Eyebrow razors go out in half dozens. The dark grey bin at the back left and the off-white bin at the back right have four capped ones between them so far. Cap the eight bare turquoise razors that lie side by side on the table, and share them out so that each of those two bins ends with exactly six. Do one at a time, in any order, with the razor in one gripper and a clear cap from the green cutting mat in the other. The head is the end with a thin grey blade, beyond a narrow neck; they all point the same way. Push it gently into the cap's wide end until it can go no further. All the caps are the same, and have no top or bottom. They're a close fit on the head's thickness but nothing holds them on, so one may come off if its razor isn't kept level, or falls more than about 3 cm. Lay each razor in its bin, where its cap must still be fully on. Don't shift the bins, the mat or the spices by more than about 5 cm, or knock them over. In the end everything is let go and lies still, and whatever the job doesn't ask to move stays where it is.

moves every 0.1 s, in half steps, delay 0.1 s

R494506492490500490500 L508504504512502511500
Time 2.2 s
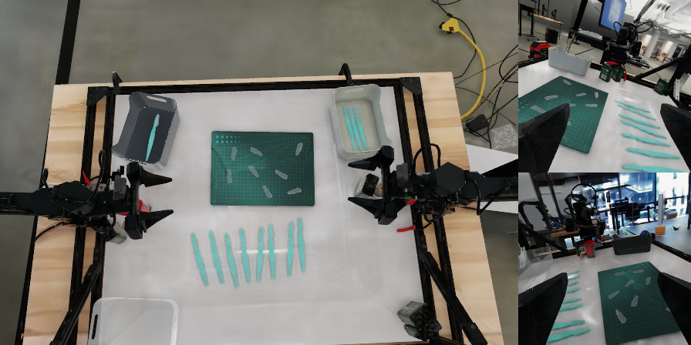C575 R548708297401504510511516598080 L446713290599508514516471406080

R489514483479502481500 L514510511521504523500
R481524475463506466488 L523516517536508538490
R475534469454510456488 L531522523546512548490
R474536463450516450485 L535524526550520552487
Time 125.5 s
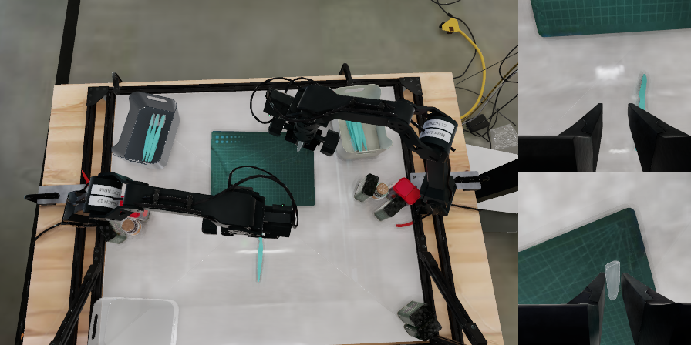C575 R525744333501600499593499462013 L488735271498600500600502494021

L555562436
L540546456
L519522483
L506506494
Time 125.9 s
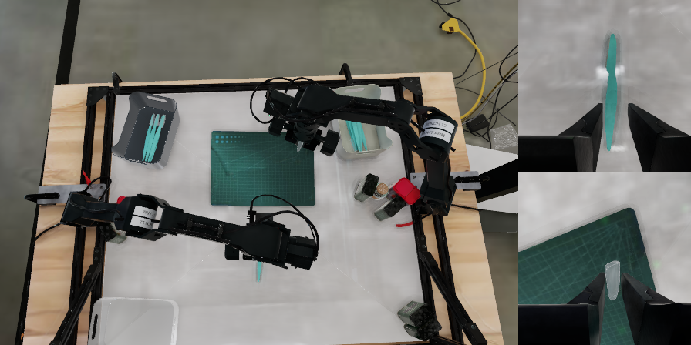C575 R525744333501600499593499462013 L498746260497600500600503495021

hold
hold
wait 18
L496510500
L494522500
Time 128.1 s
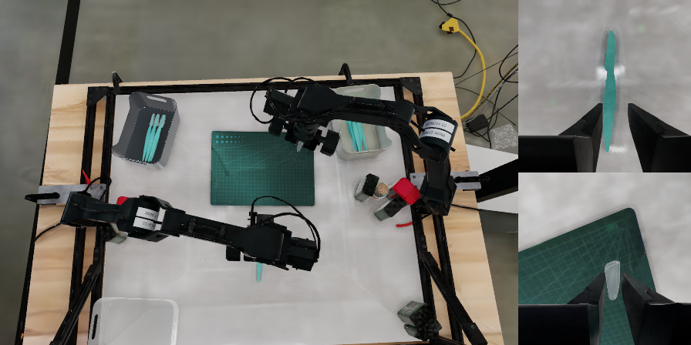C575 R525744333501600499593499462013 L499747259497600500600503496021

L494530500
L498530500
L498524500
L500516500
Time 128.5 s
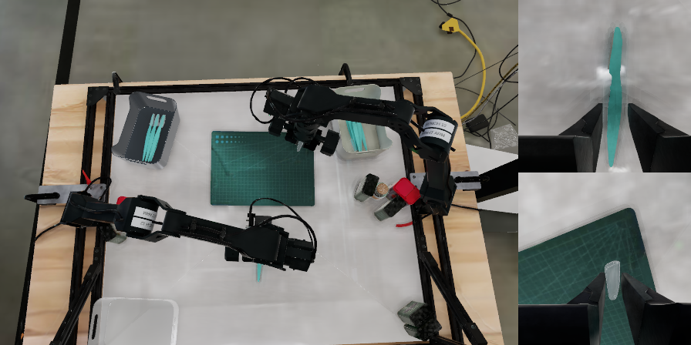C575 R525744333501600499593499462013 L497752259497600500600503496021

L500508500
L500504502
L498506500500500500479
L500504500500500500479
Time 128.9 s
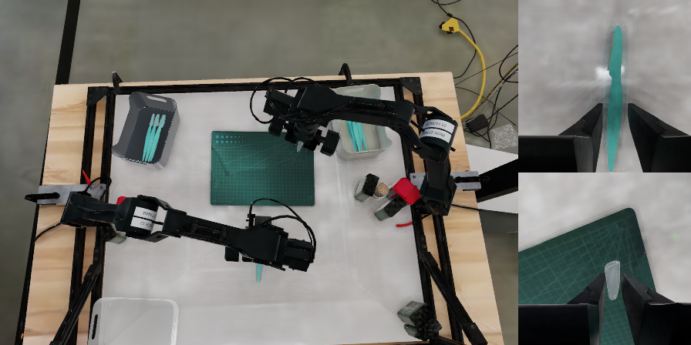C575 R525744333501600499593499462013 L498753259498600500600502496016

L498506502502500502490
L498504502502500502490
L498504500500500500491
L498504500
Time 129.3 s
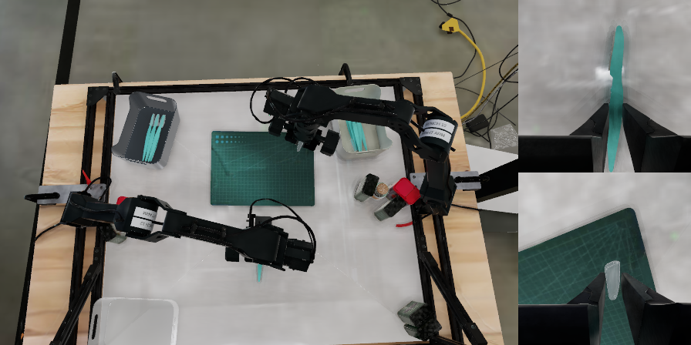C575 R525744333501600499593499462013 L498753259498600500600502496010

hold
hold
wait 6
R500480498500504506490 L498484500500502498491
R502460496500506510490 L496464500500506496491
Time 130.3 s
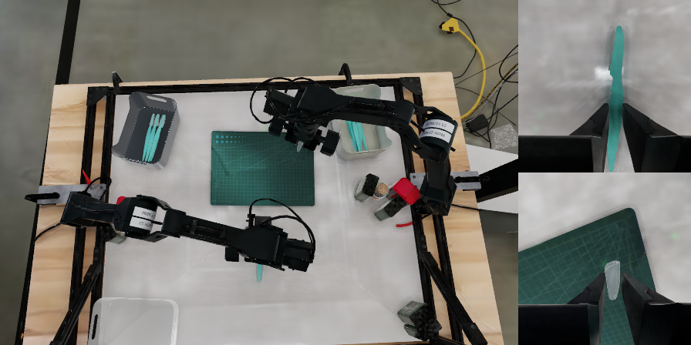C575 R525743333500600499593499462013 L498753259499600500600502496010

R493432476497518532490 L494436510503526476491
R486416457494530550490 L495416524506544456491
R477424441489536560490 L498432534512554446491
R473438439487536561490 L500454538516554445491
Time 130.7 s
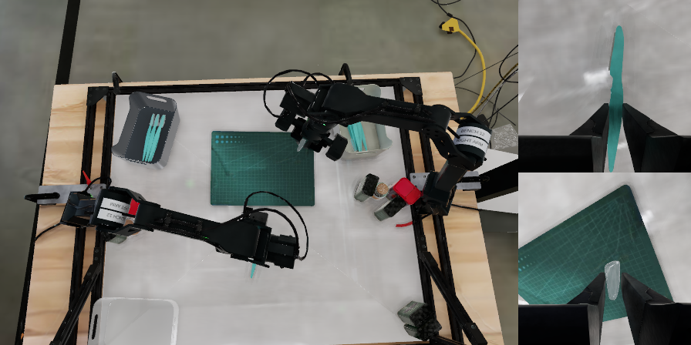C575 R524732328481598498586516452013 L496744261512599501597489479010

R471446437481534559490 L500470536522552445491
R469442439479532561490 L498474538526552447491
R471442437475530559490 L498474540532548447491
R471440437471526561490 L500474538534546445491
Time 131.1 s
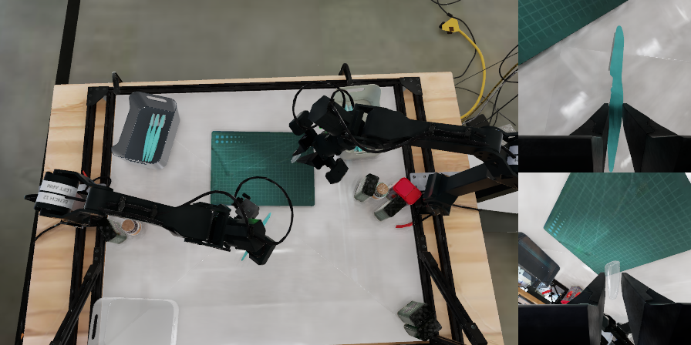C575 R518718314438578497555541428013 L495737270551586503569461439010

R473440437469522561490 L500474540540542446491
R473440439467522559490 L498474540544538446491
R475442439465518559490 L496474538546534448491
R475440439463514560490 L496474538548530446491
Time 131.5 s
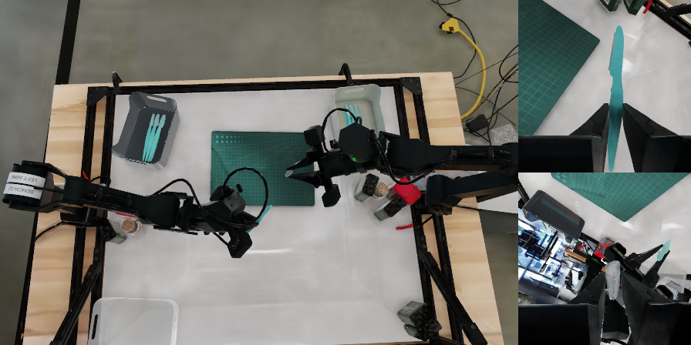C575 R512707301411546495525540412013 L495733278579561504532464413010

R457448436461510560490 L498470536552526446491
R439458437461508558490 L498470538554520446491
R438478455472504541490 L504462538556514448491
R445498474485502523490 L508454536558510447491
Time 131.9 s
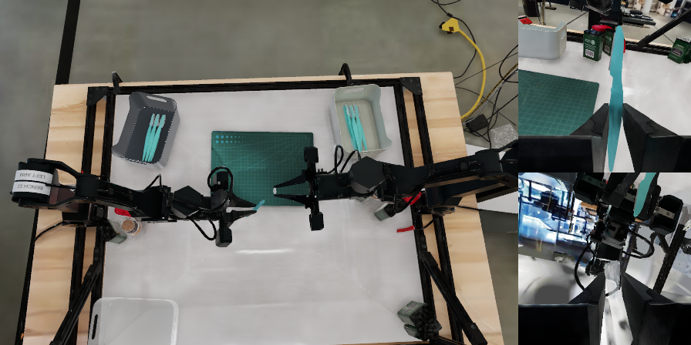C575 R503697289400506495506522403013 L495728286596527504507491401010

R468506489496500510490 L513456525546506460491
R490502496 L515460515531502471491
L512474507513500487491
L504484502504500494491
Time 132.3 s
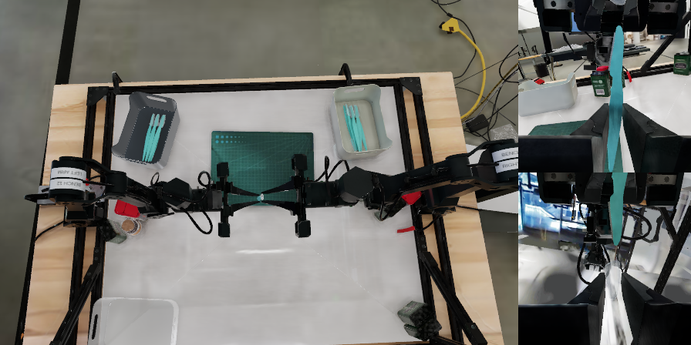C575 R497698286400499495504519402013 L497722290600502504504518402010

L502494500
L502494500
L502494502
L500492500
hold
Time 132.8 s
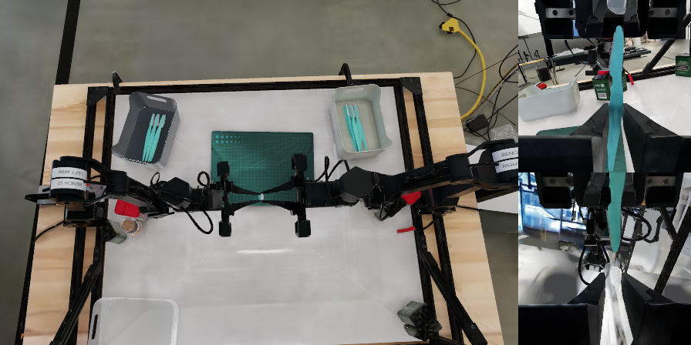C575 R497698286400499496504519402013 L498721290600501504504519402010

hold
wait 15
L506494500
L510490500
L506492500
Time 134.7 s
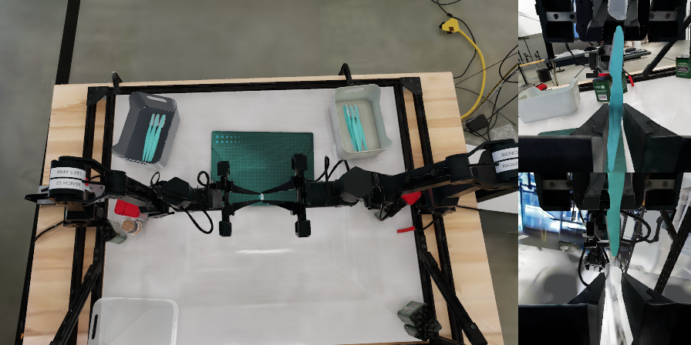C575 R497698286400499496504519402013 L498720290600501504504519402010

L502494500
L498498500
L496496500
L496498500
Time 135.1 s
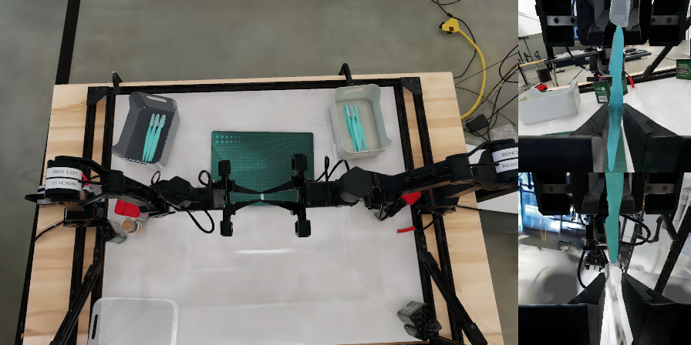C575 R497698286400499496504519402013 L498719291600501504504519402010

L496498498
hold
L500500500
L504498500
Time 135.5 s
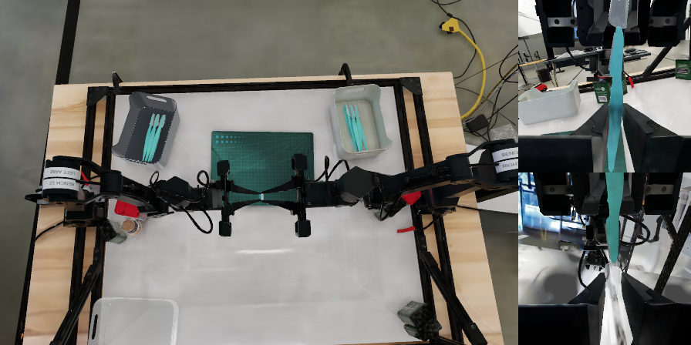C575 R497698286400499496504519402013 L498719290600501504504519402010

L506498500
L504498498
L500496498
hold
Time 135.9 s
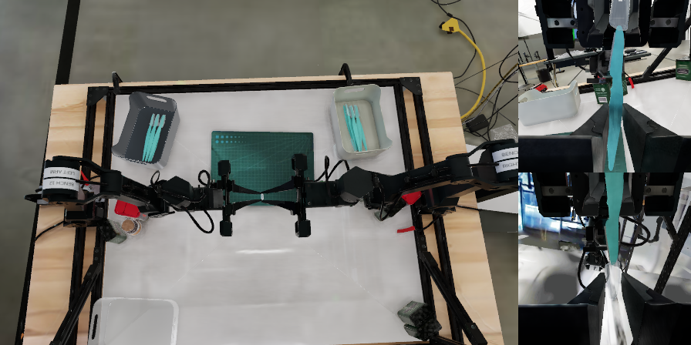C575 R497698286400499496504519402013 L498718290600501504504519402010

hold
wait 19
L500492498
L500484498
L500476496
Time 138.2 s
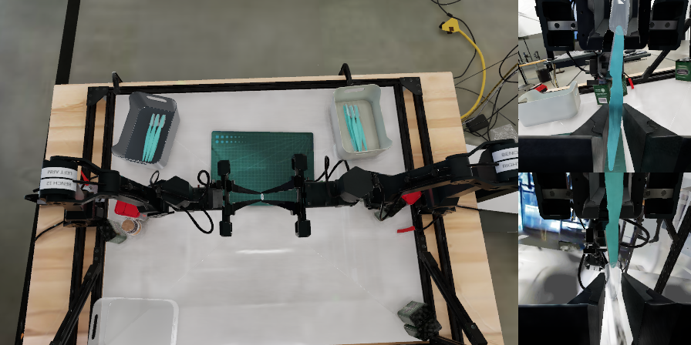C575 R497698286400499496504519402013 L498717290600501504504519402010

L500470494
L500470494
L500472496
L500478496
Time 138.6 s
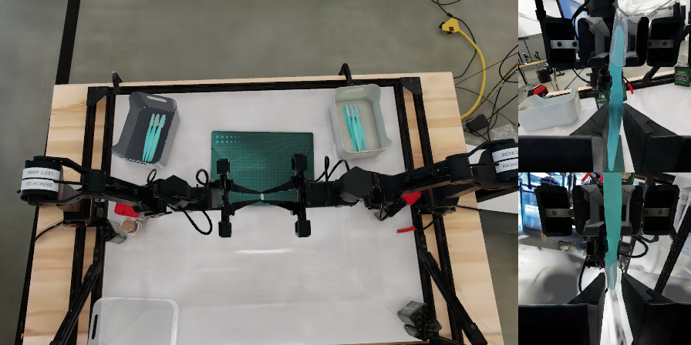C575 R497698286400499496504519402013 L498711289600501504504519402010

L502482498
L502490500
L502492498
L500496500
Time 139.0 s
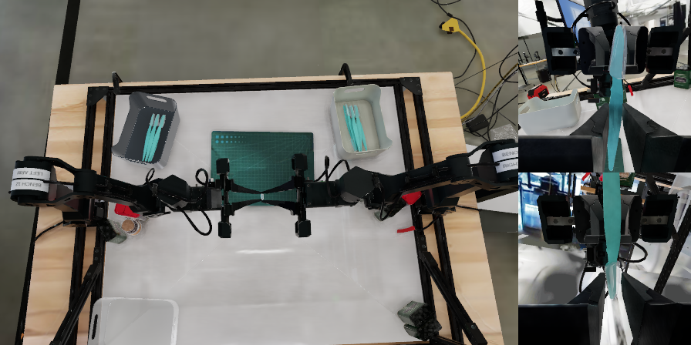C575 R497697286400499495504519402013 L498709289600502504504519402010

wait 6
R500502500500500498514
R500500500500500498513
R504500500500500500511
R504496500
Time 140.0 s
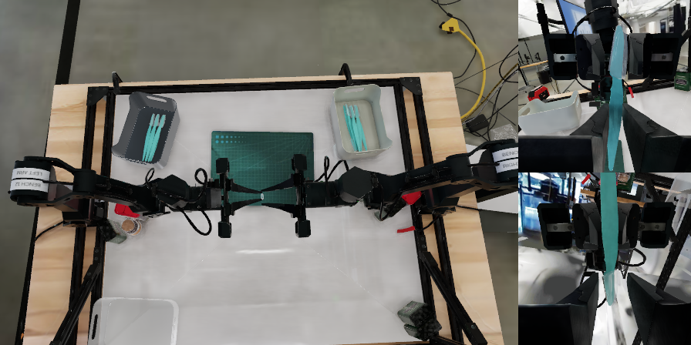C575 R498698286400501495505519402024 L498708289600500504504519402010

R530498501 L476504509492494510491
R556498502500500498500 L451502518485488517491
R596508500501500486500 L426510537477474531491
R620514495501500476500 L412514548472464539491
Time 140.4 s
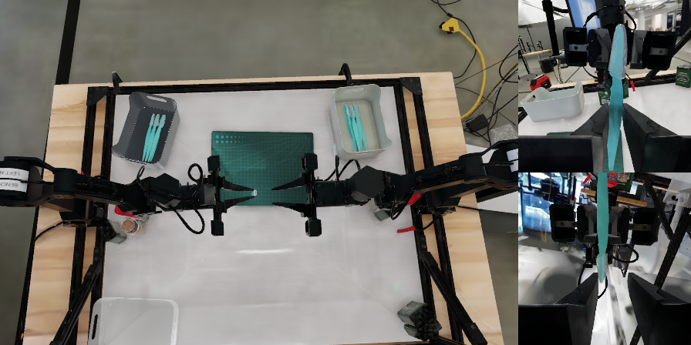C575 R503698287400500496504519402025 L494708290599506508507515401010

R633526490500500462500 L411514558472456539491
R633530486500502454500 L417516560476452539491
R603520487502502464500 L417514562476450537491
R574510491501500478500 L411514564474450535491
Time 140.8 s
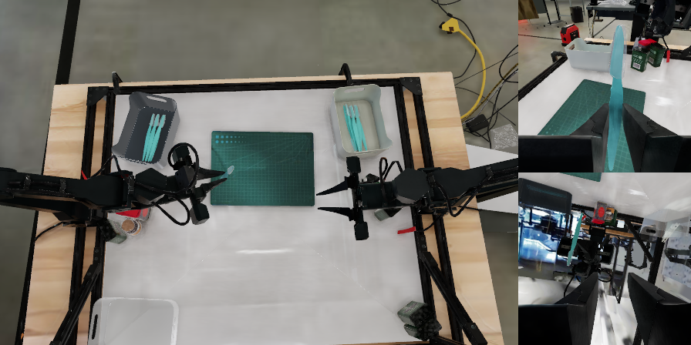C575 R531703284404528496509518402025 L475710303586538535537502407010

R536496498498500492500 L409514568473450533491
R512498499 L407512570473450531491
L401514570471450531491
L399516572469448531491
